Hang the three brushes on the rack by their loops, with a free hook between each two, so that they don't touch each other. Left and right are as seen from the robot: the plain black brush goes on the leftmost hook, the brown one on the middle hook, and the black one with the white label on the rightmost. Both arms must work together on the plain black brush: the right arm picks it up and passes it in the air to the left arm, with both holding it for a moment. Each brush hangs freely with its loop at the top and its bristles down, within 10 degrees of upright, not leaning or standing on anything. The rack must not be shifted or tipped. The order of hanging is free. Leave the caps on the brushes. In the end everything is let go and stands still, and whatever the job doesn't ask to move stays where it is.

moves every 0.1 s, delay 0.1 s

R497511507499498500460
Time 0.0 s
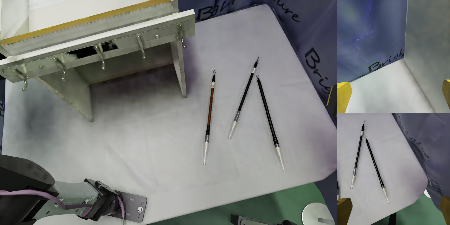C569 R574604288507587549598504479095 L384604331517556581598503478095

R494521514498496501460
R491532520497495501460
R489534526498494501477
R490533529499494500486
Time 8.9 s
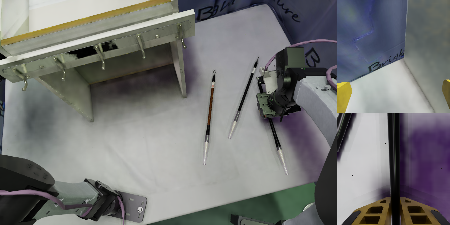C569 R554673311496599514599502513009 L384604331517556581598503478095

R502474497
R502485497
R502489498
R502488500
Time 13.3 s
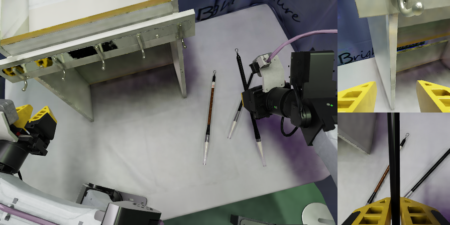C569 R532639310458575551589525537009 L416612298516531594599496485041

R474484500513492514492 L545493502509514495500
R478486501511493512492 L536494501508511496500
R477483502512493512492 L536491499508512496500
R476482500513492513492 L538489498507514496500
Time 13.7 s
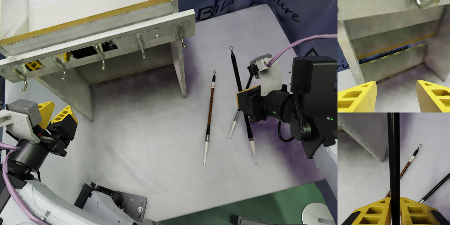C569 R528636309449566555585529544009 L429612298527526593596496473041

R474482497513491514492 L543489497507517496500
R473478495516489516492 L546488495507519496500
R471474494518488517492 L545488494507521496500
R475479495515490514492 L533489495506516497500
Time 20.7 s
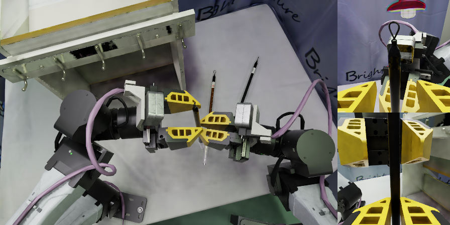C569 R500613283403489519519499598009 L503598283600499502502496400041

L500496501
L500496501
L500496501
L500496501
L500496501
L500497501
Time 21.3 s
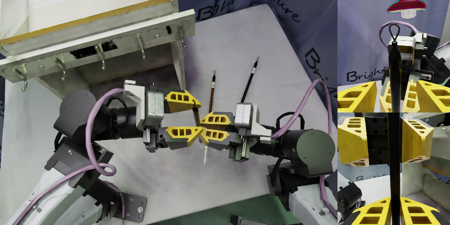C569 R500613283403489519519499598009 L503597283600499502502497400041

hold
hold
hold
hold
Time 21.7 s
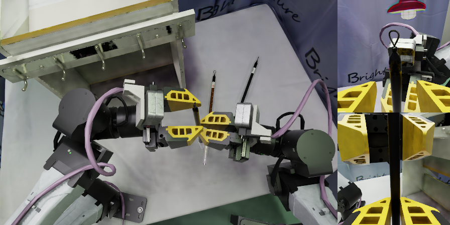C569 R500613283403489519519499598009 L503597283600499502502499400041

hold
hold
L500499499500500500460
L500499499500500500460
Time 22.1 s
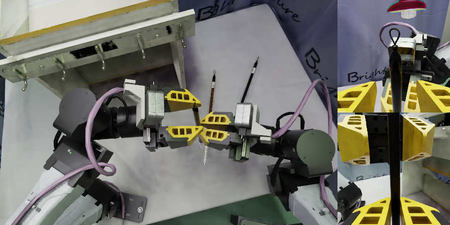C569 R500613283403489519519499598009 L503597283600499502502498400030

L500500499500500500483
L500500500500500500492
L500499500500500500492
L500500500500500500492
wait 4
R500500500500500500524
R500500500500500500524
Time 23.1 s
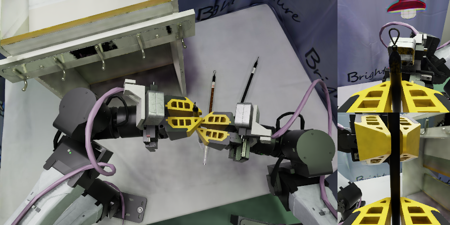C569 R500613283403489519519500598010 L503597283600499502502498400009

R500500500500500500519
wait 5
R503499500
R507498501500500501500
R516499504499501502500 L497499502500498500492
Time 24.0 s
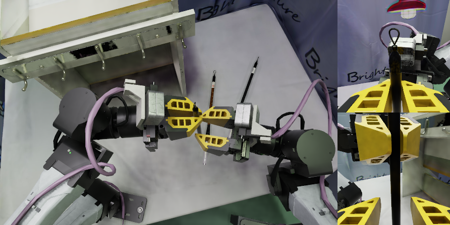C569 R500613283402489519519500598031 L503597283600499502502498400009

R523500507497502503500 L494498503500495500492
R525503518492506504500 L489498505499492500492
R523504525489508504500 L485498508499488500492
R517502524490507503500 L486498507499489500492
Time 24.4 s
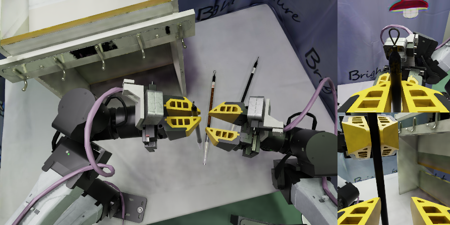C569 R506615287404488524523507597031 L502597284600500506506497400009

R512506530488509502500 L482500510498485501492
R508507537487512501500 L478503513497482502492
R507506536488512501500 L480504514496483502492
R505516538485514498500 L477504514496481502492
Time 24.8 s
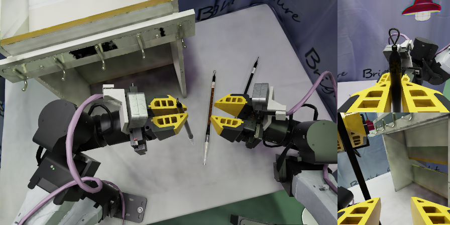C569 R509618294406490532530520593031 L496595285598499519519499402009

R503524539483515495500 L474504514496479502492
R502520532487512495500 L478502512497482502492
R501525532485512492500 L475501511498481502492
R501530531483512490500 L473502513497479502492
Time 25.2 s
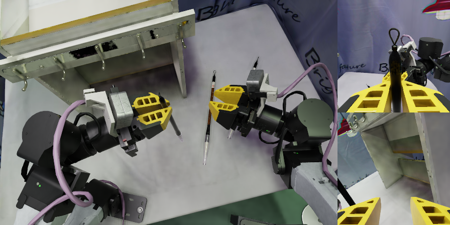C569 R509624303410498543540533586031 L489595288593500537537497407009

R500533532481512487500 L466502514497475502492
R501537531480513485500 L463500513497474503492
R503538528478512484500 L462500512497473503492
R503538525478511483500 L462501511497473503492
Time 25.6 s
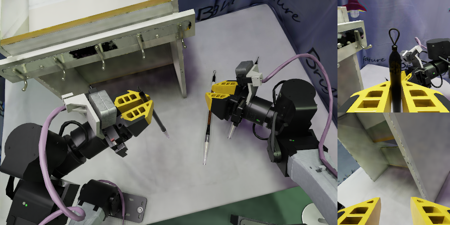C569 R509633311416517551553543574031 L479594292582503557557497418009

R505536523478511483500 L461501510496473504492
R505534521478510483500 L460501510496473504492
R506532519478510483500 L459500508496473504492
R507530518478510483500 L459502505497473504492
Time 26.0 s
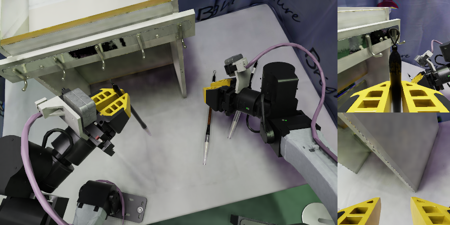C569 R509643318425540552566548558031 L468593295564506577577497436009

R508527516478510482500 L459504502497473504492
R509526516478511482500 L458505501497473503492
R509524516478512482500 L457507500497473503492
R510524515478512483500 L456508499497472502492
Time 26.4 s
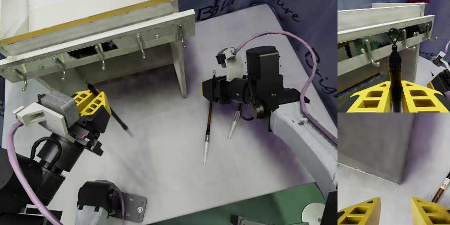C569 R509650324438562548578547541031 L456593296541510590591498459009

R511523514478514483500 L458510497497473502492
R512522513478515483500 L458511495497473502492
R512520511479515482500 L457513494498472501492
R513520509479515482500 L455515494499472500492
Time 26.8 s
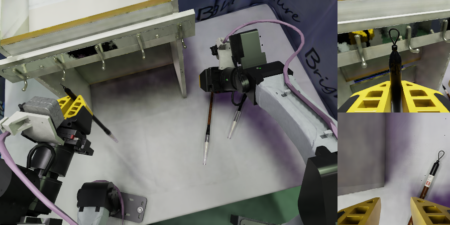C569 R510656330454579540589540523031 L444596295516514598599499484009

R514519505479515481500 L456519494499472500492
R514519502480515480500 L456525496498472499492
R513514497484511485500 L472521498498482498492
R512512493486510486500 L476519498498484498492
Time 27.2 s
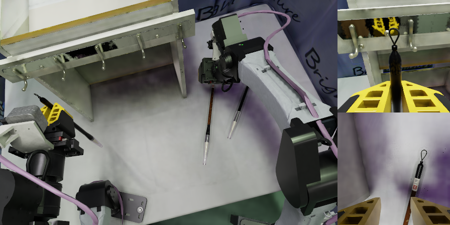C569 R512661335473591531596527506031 L431600293488514598599501512009

R513510492487510487500 L476516498498485498492
R510508497488509487500 L475516497498484498492
R508506497490507489500 L479514498499487498492
R508506495490507490500 L485512499499490497492
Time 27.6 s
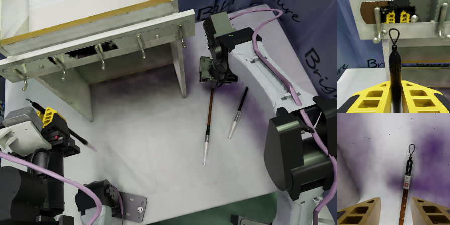C569 R513664335485596523599516496031 L424603293474517595596501526009

R508505493491506491500 L487512500499492497492
R507505495492506492500 L487511501499492497492
R506504494493505493500 L489511502498493498492
R506504495493505493500 L491510504498495498492
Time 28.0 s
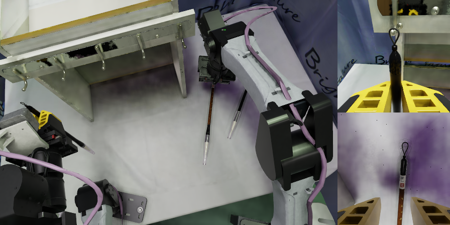C569 R514665335493598517599509490031 L421605292466518592594501534009

R505504495493505493500 L491510506497495497492
R504503496494504494500 L492510507496496497492
R504503495495503495500 L493510508496497497492
R505502494496502496500 L495508507497498497492
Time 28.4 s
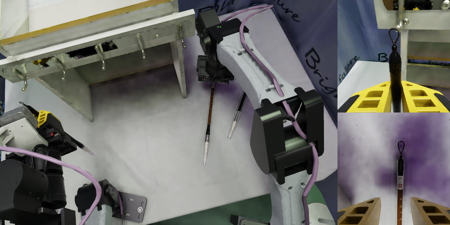C569 R514666335497599513599505486031 L419607293464521591593501537009

R505500496497502497500 L496506505499498498492
R504500497498501497500 L497504504
R503500498498501498500 L497503503
R503500498498501498500 L497503503
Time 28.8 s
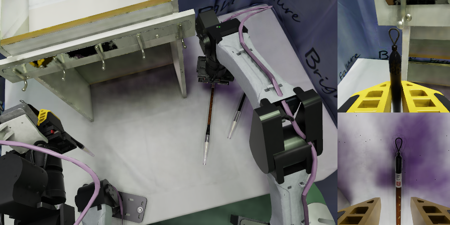C569 R514666334498599512599504485031 L418608294463523590593501538009

R503500498498501498500 L497503503
R503500498498501498500 L498503503
R503500498498501498500 L498503503
R503500498498501498500 L498503504
R503500498 L498503503
R502501499 L497503503
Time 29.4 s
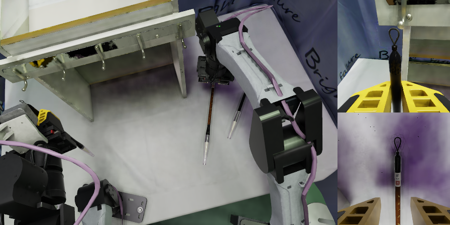C569 R515666334499599511599503485031 L418608293463523590593501538009

R502501499 L497503503
L498503503
L498503504
L498503504
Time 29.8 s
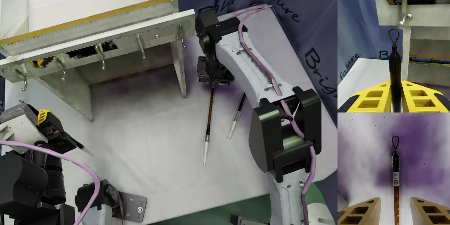C569 R515666334500599510599502484031 L418608293463523590593501538009

L498503503
L499503504
L499503504
L498503504
L498503503
L498503503
L498503504
L498503503
L498503504
L498503503
L498503503
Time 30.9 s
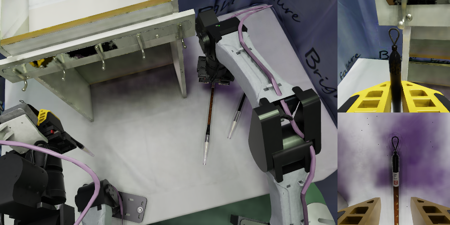C569 R515666334500599510599502484031 L418608293463523590592501538009

L498503503
L499503504
L499503504
L499503506499500498492
L499503508498500498492
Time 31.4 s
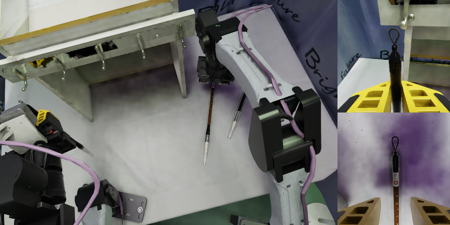C569 R515666334500599510599502484031 L418608293462523590592501539009

L499503510497501498492
L500500509498501498492
L500496508499501499492
L500493507500501499492
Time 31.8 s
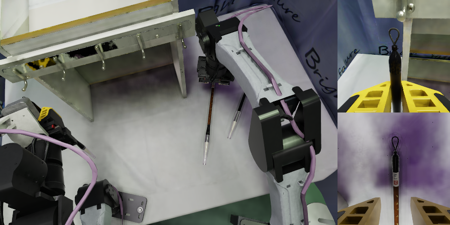C569 R515666334500599510599502484031 L418610296463529588592501538009

L500492505
L500493503
L501493502
L502493502
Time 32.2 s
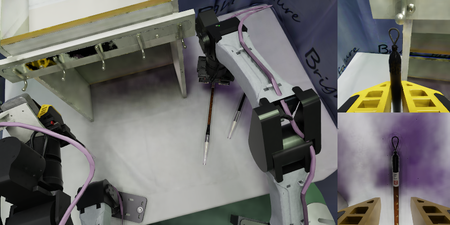C569 R515666334500599510599502484031 L417610297464531588593501538009

L501493502
L501493502
L500493501
L501493502
L501493502
L501493502
L501493502
L501493501
L501493502
L501493501
L500493501
L501493501
L501493501
L501493502
L500493501
L500493501
L501493502
L501493502
L501493502
L501493502
L501493502
L501493502
L501493502
L501493502
L501494501
L500495501
L500496501
L500496501
L501496501
L501496501
L501496501
L501495501
L501494501
L501494501
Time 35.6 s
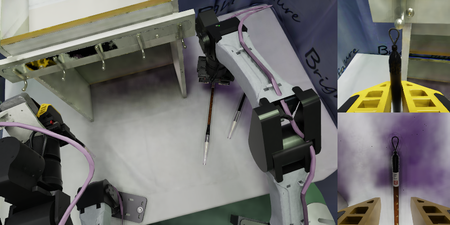C569 R515666334500599510599502484031 L417610297464530588593501538009

L501494501
L501496501
L500496501
L499497500
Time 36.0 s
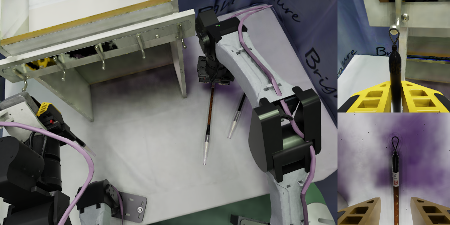C569 R515666334500599510599502484031 L418609298465530589593501536009

L498497500
L498497500
L498497500
L498497500
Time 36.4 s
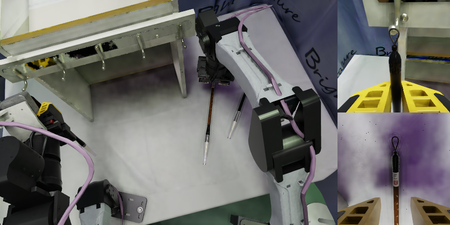C569 R515666334500599510599502484031 L418609298466530589593501536009

L498497500
L498497500
L498497500
L498497500
L499497500
L499498500
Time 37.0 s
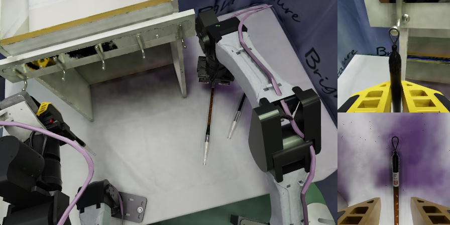C569 R515666334500599510599502484031 L418608298465530589593500537009

L499498500
L499498500
hold
L499498500
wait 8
L500501500
L499501501
L499502502499500500492
L499502503
L500503503498500499492
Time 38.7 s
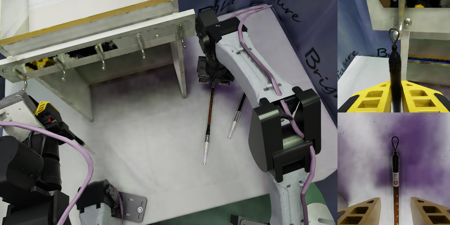C569 R515666334500599510599502484031 L418608298464529589593500537009

L500502503498501499492
L500501503498500499492
L500502503
L500503504500501501492
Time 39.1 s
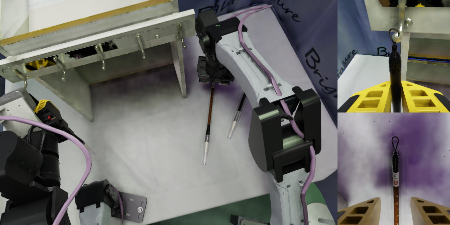C569 R515666334500599510599502484031 L417608299464531588593500537009

L499504504503500502492
L498505506505500502492
L498505507507500503492
L498505507507500503492
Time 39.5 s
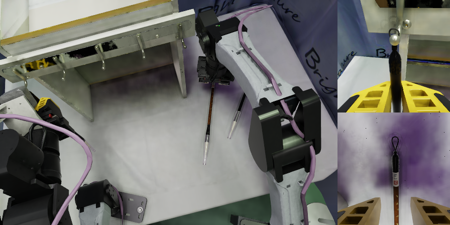C569 R515666334500599510599502484031 L417609301464528589593500537009

L498504506508500504492
L497504507508500504492
L497504506508500504492
L498502506508500504492
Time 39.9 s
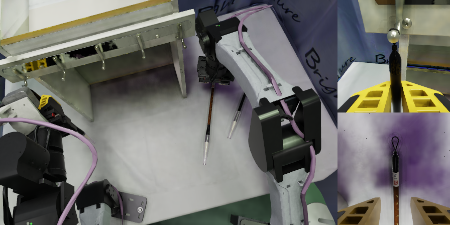C569 R515666334500599510599502484031 L416610303464521591593499537009

L498501505509500505492
L499501503507500504492
L500501501504500503492
L500501500502500503492
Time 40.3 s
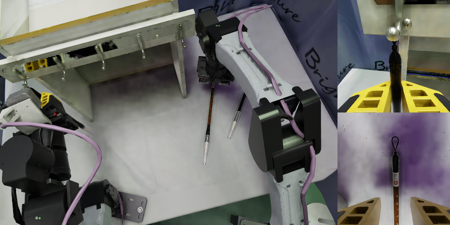C569 R515666334500599510599502484031 L416610305464513592593498537009

L499503499
L499504499
L499504499
L500504499
L500504499
L500504499
L499504499
L499504499
L500504499
L500504499
L499504499
L499504499
L499504499
L499504499
L499504499
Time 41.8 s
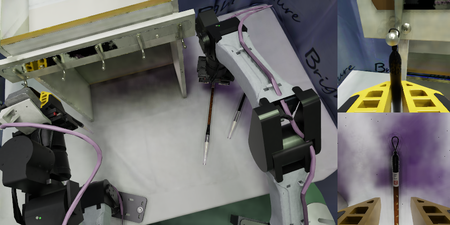C569 R515666334500599510599502484031 L416609305464512592593499537009

L499504499
L499504500
L500504500
L500504500
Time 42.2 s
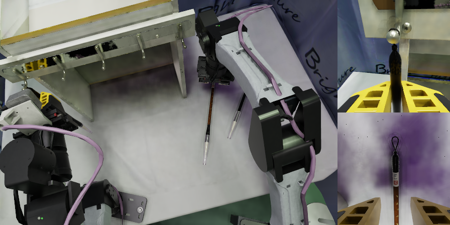C569 R515666334500599510599502484031 L416609304463510592593500537009

L500504500
L500504500
L500504500
L500504500498501500524
L500504500498501500524
L501504500498501499519
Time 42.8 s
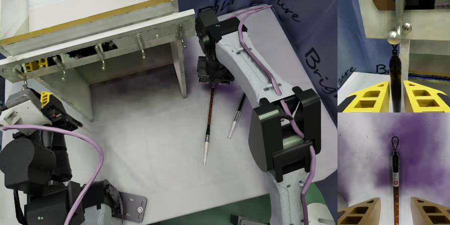C569 R515666334500599510599502484031 L415609304462510592593500538022

L502504500
L502504501
L503504501
L503504501
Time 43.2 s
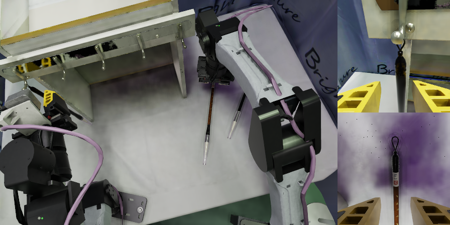C569 R515666334500599510599502484031 L415609304462510592592500538032

L502504501
L503505494
L505506487
L507509484493502498500
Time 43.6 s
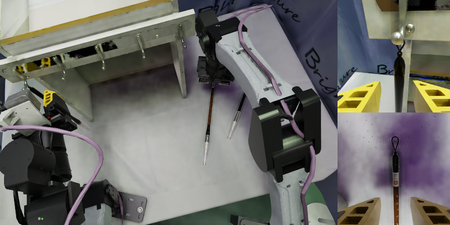C569 R515666334500599510599502484031 L415608303462509592592500538032

L507515485486502496500
L506519487478502493500
L507519487475502493500
L506521492478502493500
